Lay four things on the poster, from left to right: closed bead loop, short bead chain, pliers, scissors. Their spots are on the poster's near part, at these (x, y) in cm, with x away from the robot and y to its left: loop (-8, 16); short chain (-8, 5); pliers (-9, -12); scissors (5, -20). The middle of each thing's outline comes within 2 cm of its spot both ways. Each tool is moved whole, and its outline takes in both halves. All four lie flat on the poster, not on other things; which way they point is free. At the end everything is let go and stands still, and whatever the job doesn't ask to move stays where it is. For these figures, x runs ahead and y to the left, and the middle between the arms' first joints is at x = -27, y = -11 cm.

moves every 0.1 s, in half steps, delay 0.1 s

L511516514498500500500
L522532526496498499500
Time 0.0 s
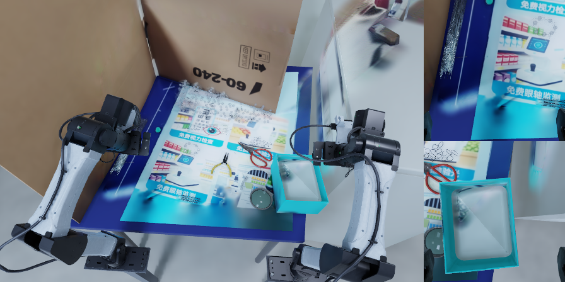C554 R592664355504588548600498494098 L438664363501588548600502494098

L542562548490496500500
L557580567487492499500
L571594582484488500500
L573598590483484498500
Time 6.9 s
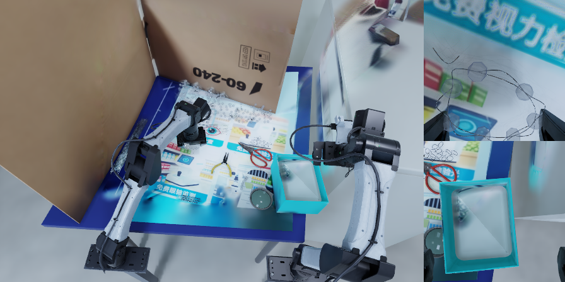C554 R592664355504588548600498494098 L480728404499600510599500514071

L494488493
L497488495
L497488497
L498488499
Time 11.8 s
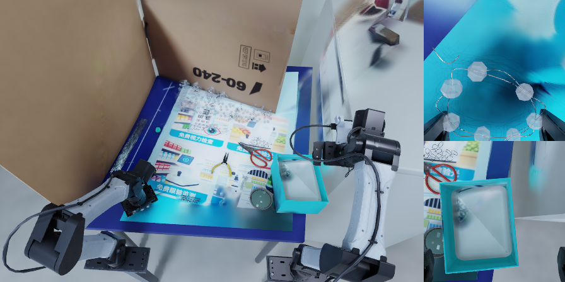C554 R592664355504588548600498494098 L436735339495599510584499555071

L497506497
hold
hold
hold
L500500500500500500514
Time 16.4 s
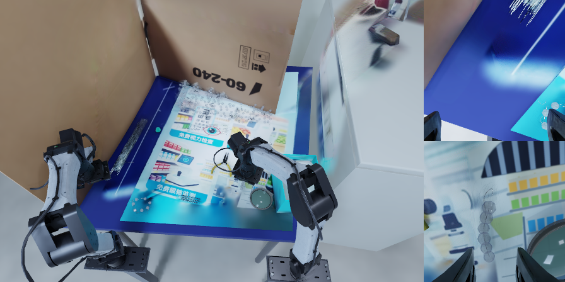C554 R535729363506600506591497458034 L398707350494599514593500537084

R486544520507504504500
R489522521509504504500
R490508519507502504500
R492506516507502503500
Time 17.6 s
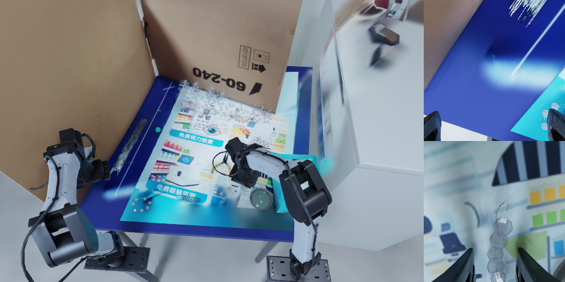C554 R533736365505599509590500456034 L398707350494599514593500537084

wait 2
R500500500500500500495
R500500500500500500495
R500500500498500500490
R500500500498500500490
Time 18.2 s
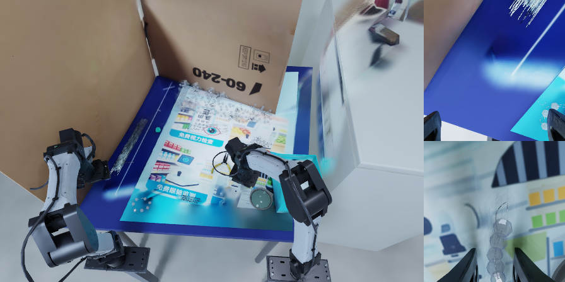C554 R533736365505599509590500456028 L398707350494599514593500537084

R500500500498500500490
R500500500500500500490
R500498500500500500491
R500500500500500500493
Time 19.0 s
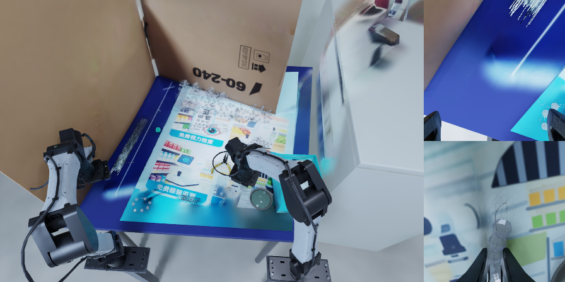C554 R533736365505599509590500456012 L398707350494599514593500537084

R499468496
R497444495
R495422497
R494430499
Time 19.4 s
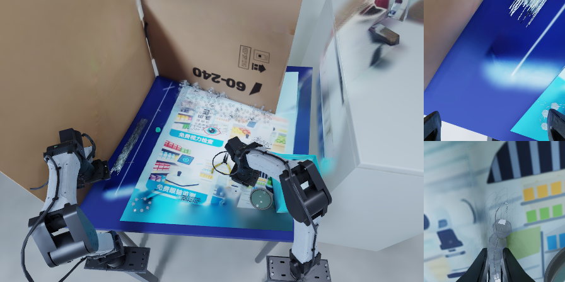C554 R534735365506600507590498456013 L398707350494599514593500537084

R497446497
R499464496
R499474496
R498474500
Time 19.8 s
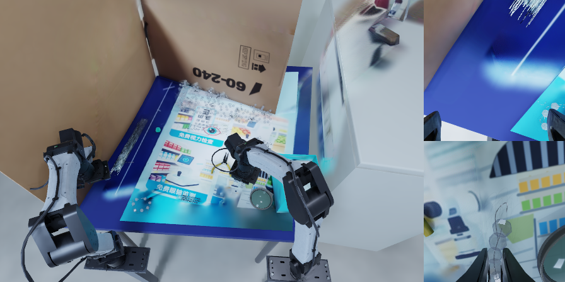C554 R533730364506600507590497456013 L398707350494599514593500537084

R497474503505500505500
R495476505505500505500
R495482505
R497490503
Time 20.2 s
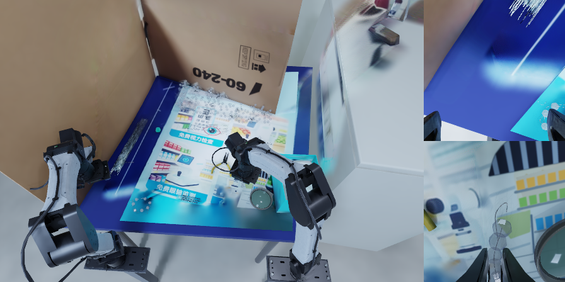C554 R533727364505600508590499456013 L398707350494599514593500537084

hold
hold
hold
R482494494500496500500
R464486488500492500500
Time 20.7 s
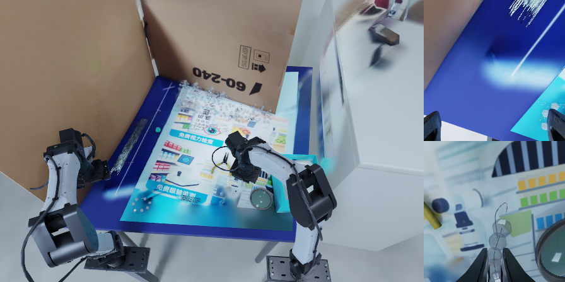C554 R533726364505599509590500456013 L398707350494599514593500537084

R432484475500484500500
R412488465500478500500
R391500454498470499500
R378512446495462495500
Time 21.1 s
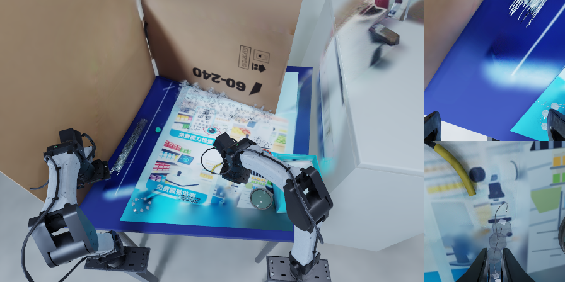C554 R521721361501599512594503466013 L398707350494599514593500537084

R370526444492456494500
R369532442492452492500
R371532442494448491500
R372530444496446491500
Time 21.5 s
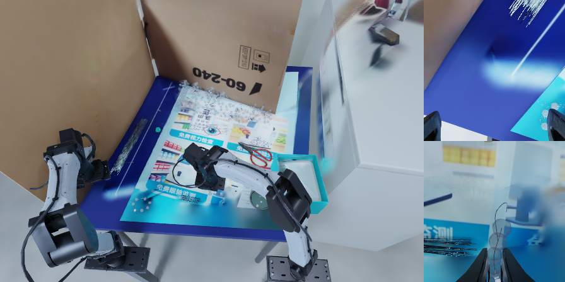C554 R497721352498599513599503490013 L398707350494599514593500537084

R372534444496448491500
R372540444495452489500
R385552447495462489500
R399562448493472487500
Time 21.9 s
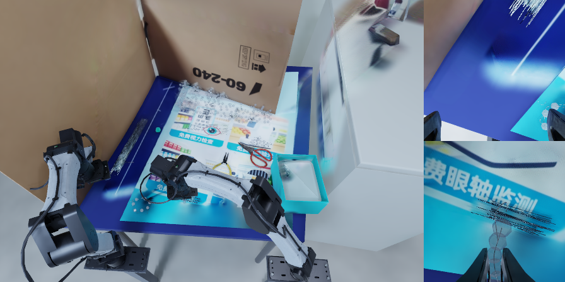C554 R472721343493599513599505516013 L398707350494599514593500537084

R437578459492484485500
R463588472494492485500
R496586484494498485500
R505576495495500489500
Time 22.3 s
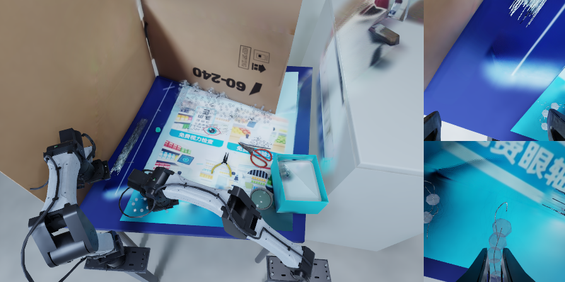C554 R458728336494599511596503527013 L398707350494599514593500537084

R507556503496500493500
R505548503499500494500
R501542504
R502540501
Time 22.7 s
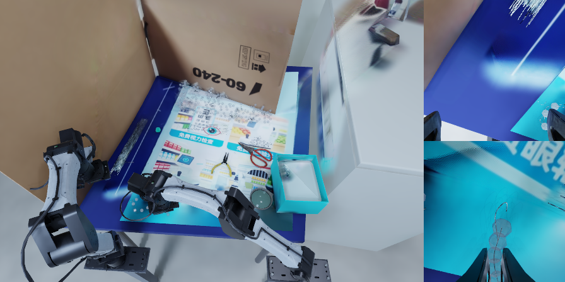C554 R459732336496599510596501527013 L398707350494599514593500537084

R505538503499500494500
R505538503499502494500
R505536503499500494500
R504532501499500494500
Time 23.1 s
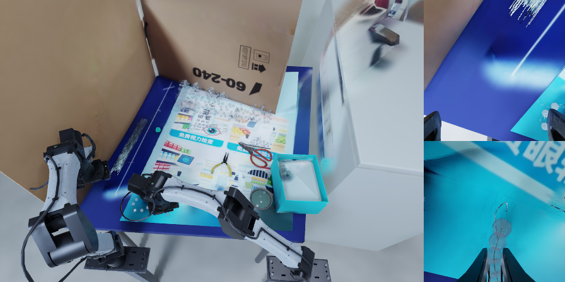C554 R459733336496599510596501527013 L398707350494599514593500537084

R504520501
R502506501
hold
hold
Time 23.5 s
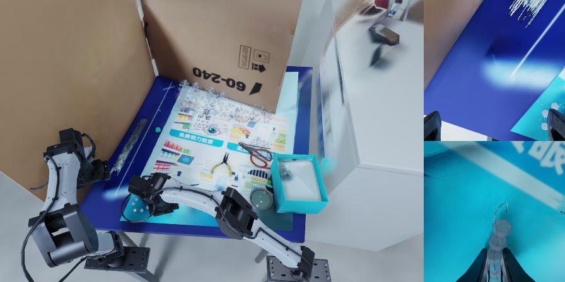C554 R459736336497599510596500527013 L398707350494599514593500537084

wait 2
R502502501500500500514
R502502501500500500514
R502502501500500500510
R499502496
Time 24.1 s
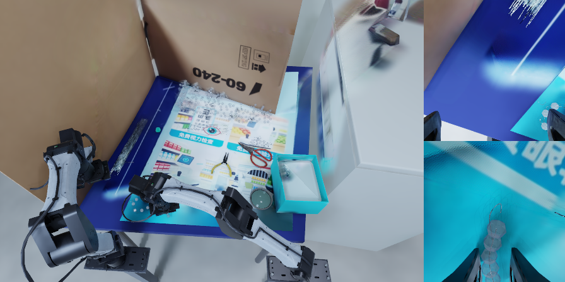C554 R459736336499599510596499527025 L398707350494599514593500537084

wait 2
R500480498
R500456500
R516428517498502500500
R533404535498506500500
R573412565496516499509
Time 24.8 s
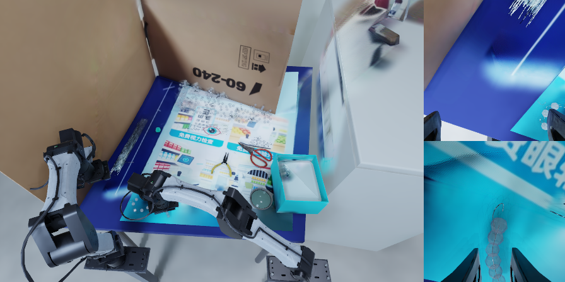C554 R459732338498599511597500526026 L398707350494599514593500537084

R603422587493522497509
R618432598492530500505
R611424603495534505500
R603428599496536509500
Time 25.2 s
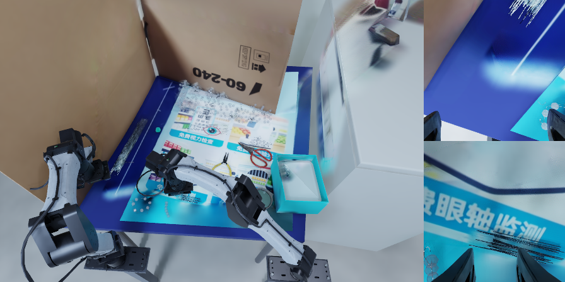C554 R475728353504600507599495511035 L398707350494599514593500537084

R598436594496536511500
R601446589499536513500
R602448591501538514500
R596448594504536518500
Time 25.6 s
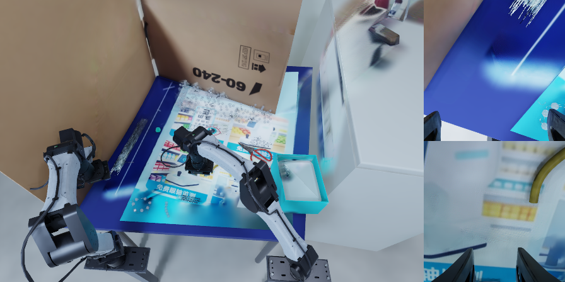C554 R494726371504600503599496489035 L398707350494599514593500537084

R587448601508532519500
R574456589508524517500
R562466578510516514500
R528474551502506508500
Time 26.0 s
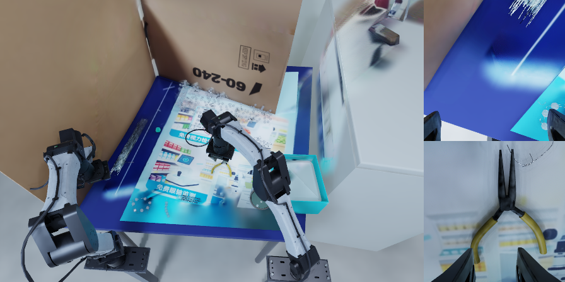C554 R511725387501600502595500469035 L398707350494599514593500537084

R506490525492500500500
R488494503489494498500
R495498479487494497500
R504488466487496497500
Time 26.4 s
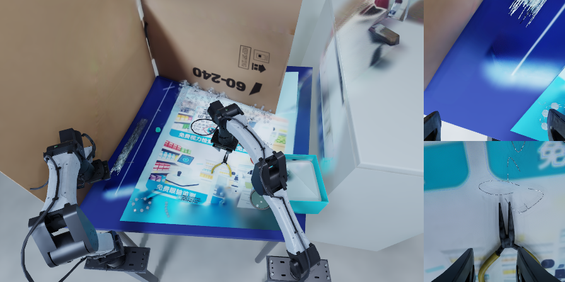C554 R514725395500600504594502466035 L398707350494599514593500537084

R498476476494496499500
R496476482
R492476485
R492478492
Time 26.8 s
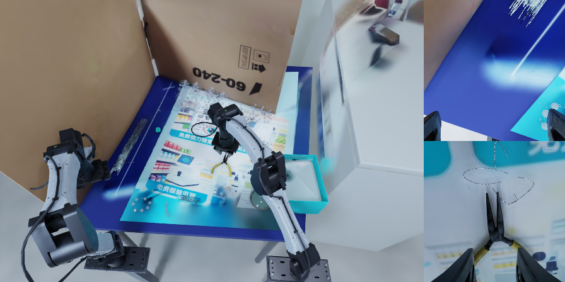C554 R515725392502600499594498466035 L398707350494599514593500537084

R495484495
R498488499
R500492500
R500494502
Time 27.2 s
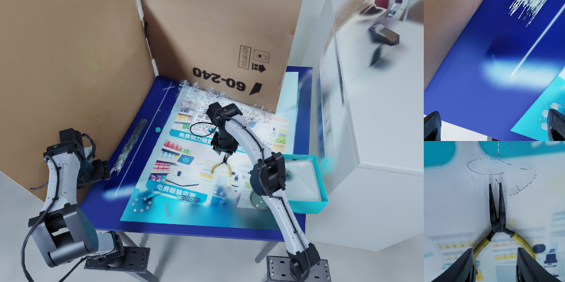C554 R514724391501600499595498467035 L398707350494599514593500537084

R501494504
R499494504
R499494502
R501494504
R500494502
R500494502
R500494502
R500496502
R503516503502498501500
R505538505500496502500
R506558507500494502500
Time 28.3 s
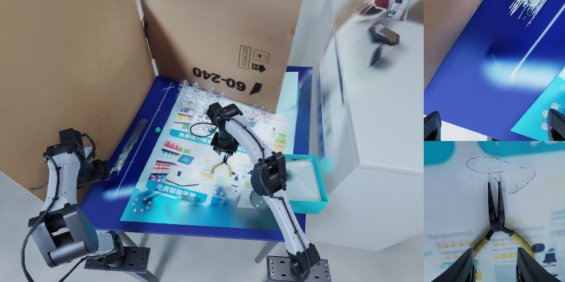C554 R514724391501600499595499468035 L398707350494599514593500537084

R497568515505494503500
R496558517505496503500
R494542520507498504500
R494518520507498504500
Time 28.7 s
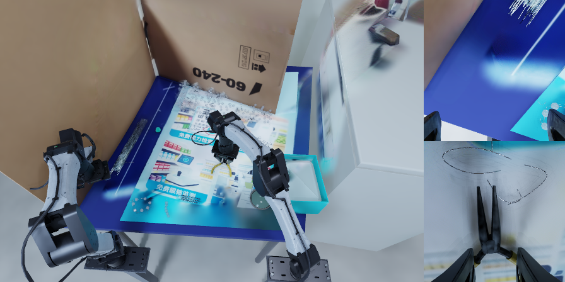C554 R515734389502600496596497471035 L398707350494599514593500537084

R499514513
R500506510
R504504507
R503504505
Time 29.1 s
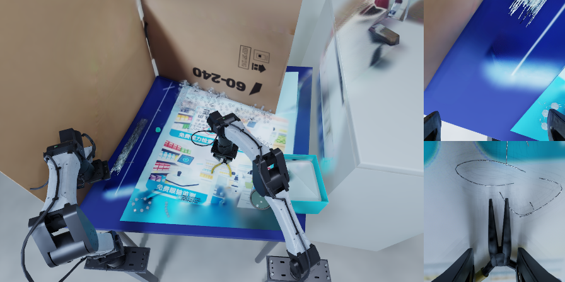C554 R514736391501600499596499472035 L398707350494599514593500537084

R505504503
R503504503
R502504501
R502504500
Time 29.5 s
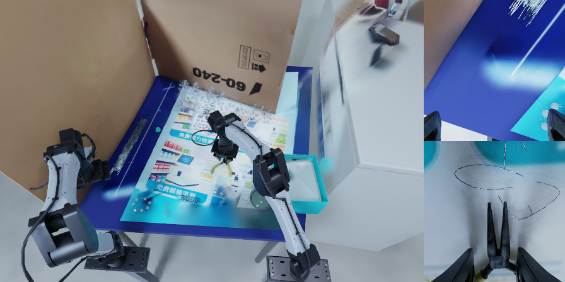C554 R514736391501600499596499472035 L398707350494599514593500537084

R500504500
R500504498
R501504498
R501504498
R500504498
R500504498
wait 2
R500504498500500500495
R501504498500500500495
R500502500500500500490
R500498500500500500490
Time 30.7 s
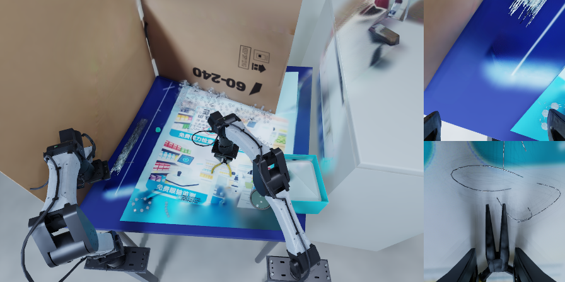C554 R515736391500600499596499472029 L398707350494599514593500537084

R500498500500500500490
R500498500500500500490
R500498500500500500490
R500498500500500500492
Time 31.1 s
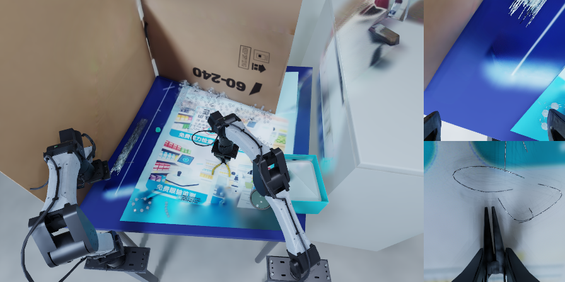C554 R514736391500600499596499472016 L398707350494599514593500537084

R500498500500500500492
R500498500500500500495
R500498500500500500495
R500482500500500500505
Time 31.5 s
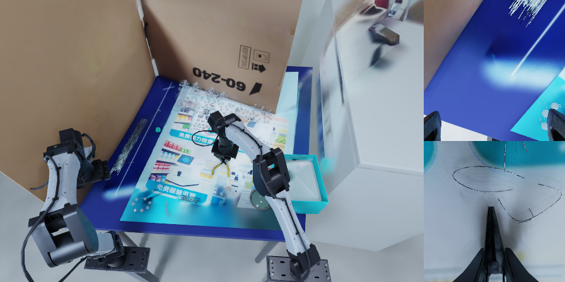C554 R514736391500600499596499472015 L398707350494599514593500537084

R500466500
R500444500
R502432500
R505454495
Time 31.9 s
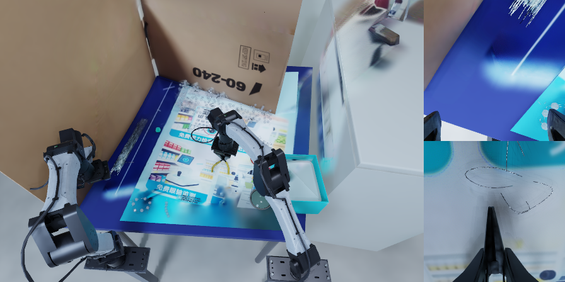C554 R514730393499600501596501472015 L398707350494599514593500537084

R507486488493500496500
R510518483488500493500
R509524486490500494500
R505524495493500496500
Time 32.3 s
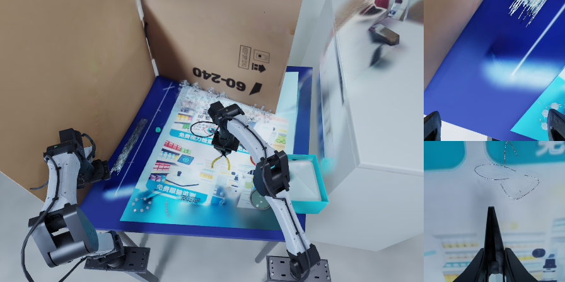C554 R514723392499600502596502472015 L398707350494599514593500537084

R503522495495500497500
R501522498
R501516498
R500510500
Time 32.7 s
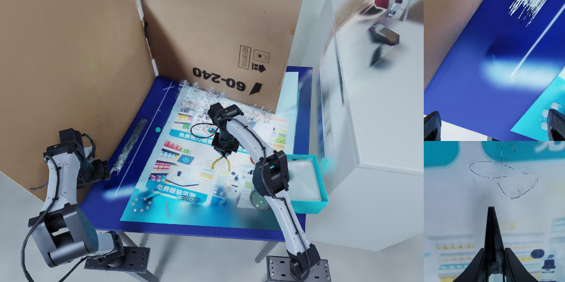C554 R514725392500600500596500472015 L398707350494599514593500537084

R500506500
hold
hold
hold
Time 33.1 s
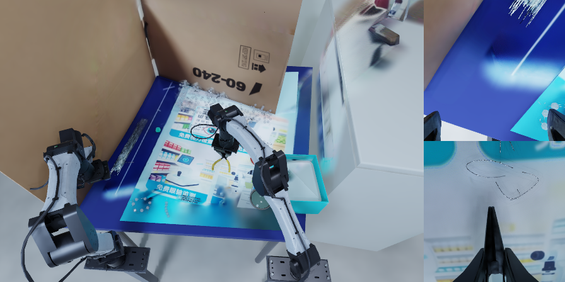C554 R515726391500600499596499472015 L398707350494599514593500537084

hold
hold
hold
R494490485500488500500
R490482467500478500500
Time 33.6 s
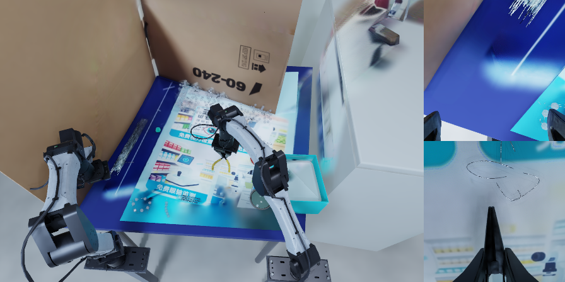C554 R515727391501600499596499472015 L398707350494599514593500537084

R482476443502458500500
R472452433508442506500
R457436430513424511500
R452436435516412515500
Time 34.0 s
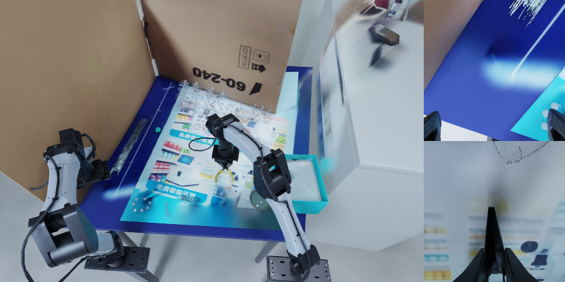C554 R515731380505599492599494491015 L398707350494599514593500537084

R456452436513406513500
R464466435511402512500
R466472436509402510500
R465470438509400510500
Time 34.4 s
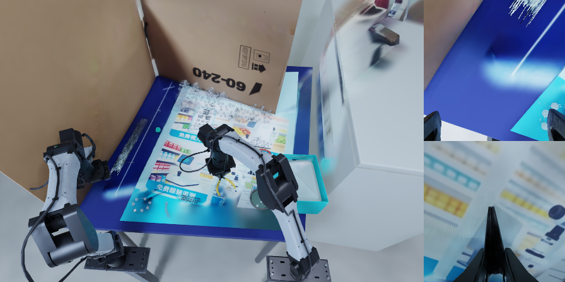C554 R510727369504600495595497530015 L398707350494599514593500537084

R463468437509400512500
R464468433509398512500
R464472424507398511500
R461474421507398511500
